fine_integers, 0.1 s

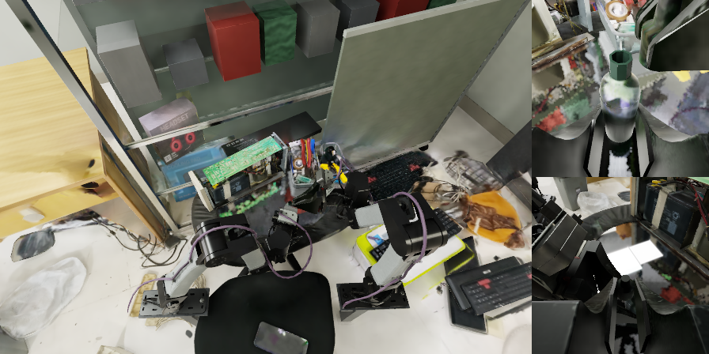R 268 -87 125, 8 100 -1, 100 -8 -4, 17. L 283 -68 34, 96 -28 -3, -28 -96 -2, 29. Camera -184 8 929, 57 0 -82, -3 -100 -2
26809,-8707,12475,-12925,-11468,-12281,1708,28342,-6792,3441,21015,-3201,20493,2930

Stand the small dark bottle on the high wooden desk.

28093,-7607,13162,-12994,-11437,-12763,247,28348,-6806,3441,21015,-3201,20493,1886
